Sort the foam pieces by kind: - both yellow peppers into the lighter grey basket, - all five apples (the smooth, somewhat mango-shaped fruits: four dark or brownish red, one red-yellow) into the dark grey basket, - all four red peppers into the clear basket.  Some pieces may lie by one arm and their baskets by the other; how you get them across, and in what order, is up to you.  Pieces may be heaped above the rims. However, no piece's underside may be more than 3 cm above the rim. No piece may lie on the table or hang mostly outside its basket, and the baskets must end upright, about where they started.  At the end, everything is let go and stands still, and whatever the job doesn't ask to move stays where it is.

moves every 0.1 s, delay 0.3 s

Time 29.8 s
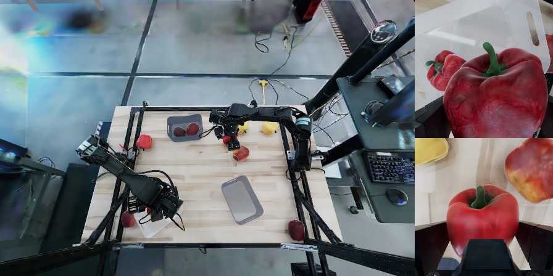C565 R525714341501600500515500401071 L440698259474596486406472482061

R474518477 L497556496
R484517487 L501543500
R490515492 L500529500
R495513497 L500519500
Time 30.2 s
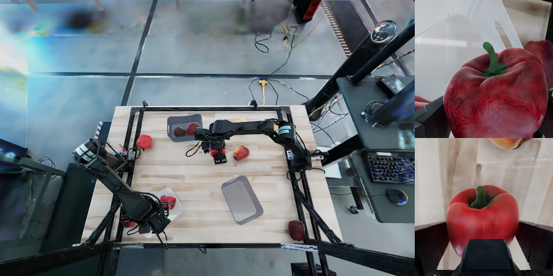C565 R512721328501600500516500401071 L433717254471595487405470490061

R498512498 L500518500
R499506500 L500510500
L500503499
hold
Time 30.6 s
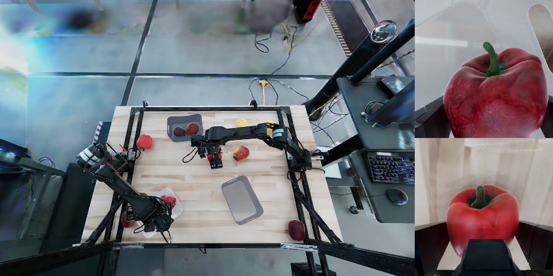C565 R509727326500600500515500401071 L433727254471595487405470490061

hold
R500500500500500500514 L500500500500500500514
R500499500500501500510 L500500500500500500511
R500490500500501500509 L502491500500500499509
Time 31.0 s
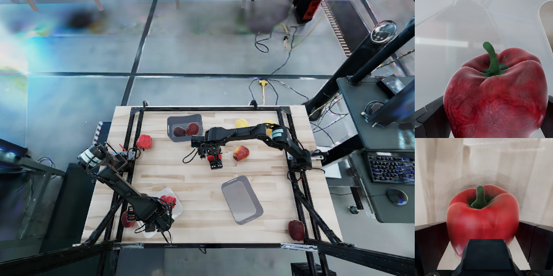C565 R509728326500600500515500401071 L433728254471595487405470491061

R501481501 L503485502
R508465496499499501500 L507472502500500500510
R518457490 L508463502500500500510
R535464478496496500500 L517457510500497499506
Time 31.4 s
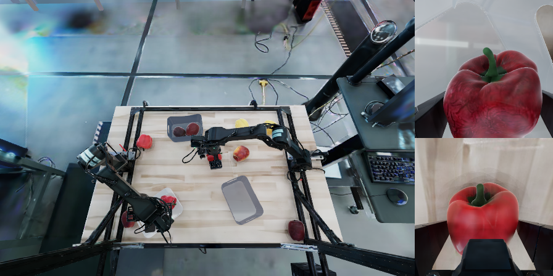C565 R509725326500600500515500401080 L434725254472595487405470490070

R550476468493495499500 L524457518501494499500
R558490463489492499500 L536468532502486497500
R558496462487490499500 L542480542503479496500
R559501461486489497500 L547492547504470494500
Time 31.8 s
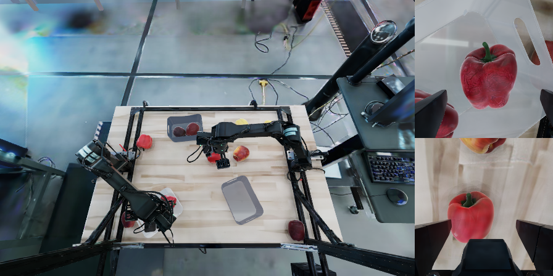C565 R522711318501600495519495402080 L441709257473595486405471486080

R558502460487488495500 L547498548505465494500
R557502457487488493500 L545502548505463495500
R555501454487488493500 L547502548505463494500
R554501452488489491500 L546503548505462494500
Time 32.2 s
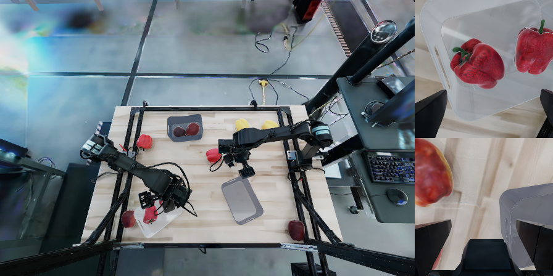C565 R545709303506597477532477408080 L458704275485597484416479451080

R552501451489488490500 L546504548505462494500
R551500450490488489500 L546503548505462494500
R550500449490488488500 L547502549504462494500
R547500448492490488500 L546503549504464495500
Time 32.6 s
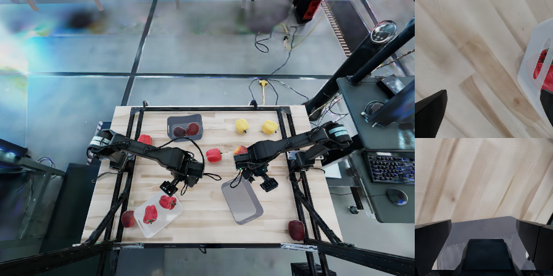C565 R566709284522591464542458420080 L476706293501599487450490414080

R547500447493490488500 L545502548504467495500
R544499448495493492500 L543502546503475496500
R541499449497495494500 L540502544502483498500
R529499462499498497500 L530501532501492499500
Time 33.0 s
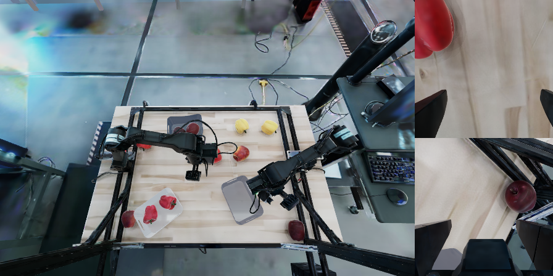C565 R586709262542581459546442433080 L495708312513599498498498400080

R520500474 L520501522501496499500
R508500487 L509501509
R503500496 L502500503
hold
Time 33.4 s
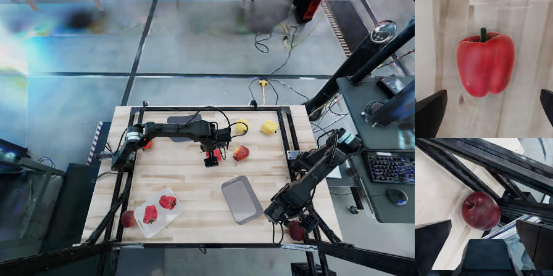C565 R599709247548578459546438436080 L507708326515599502514500401080

hold
hold
hold
hold
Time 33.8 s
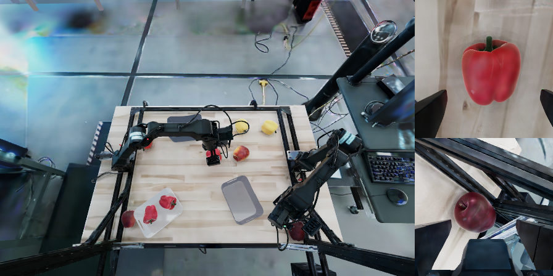C565 R600709245548578459545438436080 L508709326516599502514500401080

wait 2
R502508494 L502510501
R503515487 L503520502
R507523482 L504529501
R509527480 L504534501
R509525483 L504530501
R509520487 L503525501
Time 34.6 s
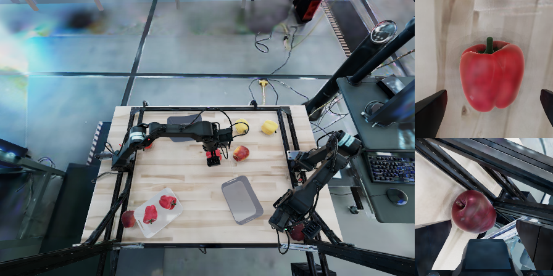C565 R601714241548578459546438436080 L509715327516599502514500401080

R507515492 L503519500
R507512494 L503515500
R506508495500500499460 L502510500500501500460
R504506497500500499460 L501507500500501500460
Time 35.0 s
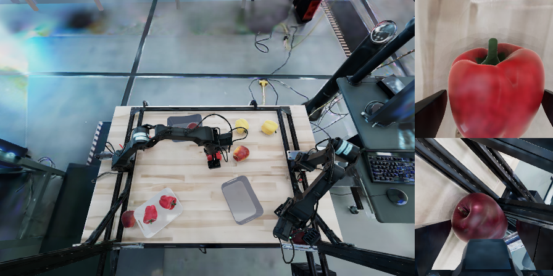C565 R604723236547578459546439436080 L510726327516599502514500401080

R503502499500499499460 L500503500500500501460
R503500500500499499460 L501502499500500500460
R502500500500500500460 L500501500499500500460
R502500500500500499460 L499502500499500501460
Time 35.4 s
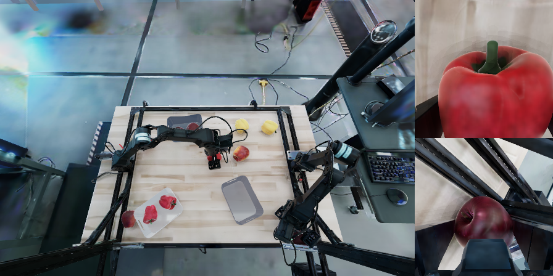C565 R605726234547578459545439435069 L510728327516599502513500401071

hold
hold
hold
hold
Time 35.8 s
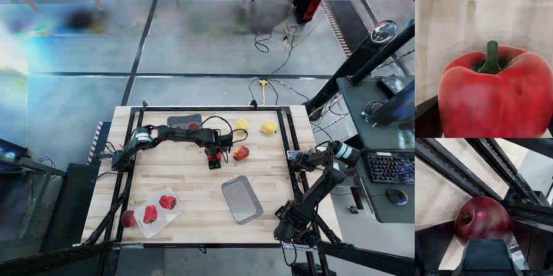C565 R605726234547578459545439435069 L510728327515599502513500401071

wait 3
R499489502 L499491500
R498479503 L499484500
R489463507500501500490 L493471493
R482453511499502501460 L488462487500501499490
R465451518498506501460 L477464473500505500490
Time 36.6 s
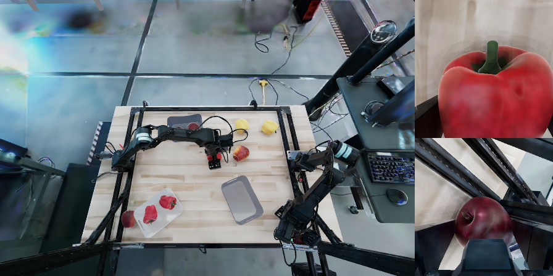C565 R605722236548578461545439434066 L510726327514599502513500401071

R454457524499510501460 L469469463500507500490
R444469529500514501460 L463478455500509501490
R440478531501517500471 L462483454500510501490
R436485530501519500485 L461487453500512501490
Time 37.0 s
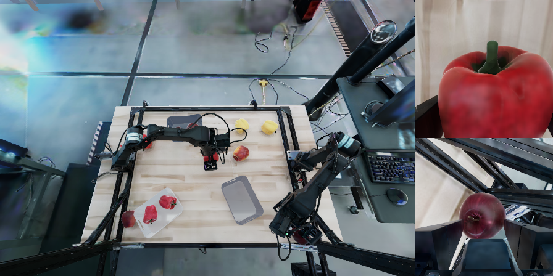C565 R592704242545577455540438432030 L502713317514599501507500400071

R500500500500500500500 L500500500500500500490
R500500500500500500500 L500500500500500500490
R495499504 L496498498
R484495508500505501500 L493497489500503500490
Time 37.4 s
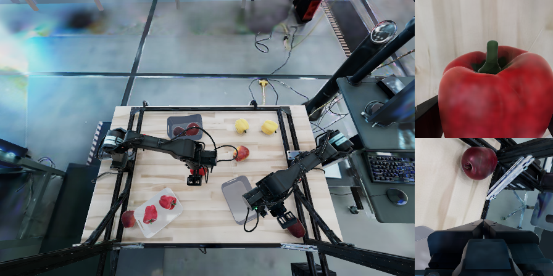C565 R574698250535578448528438426000 L491708303513599499496499400071

hold
hold
hold
hold
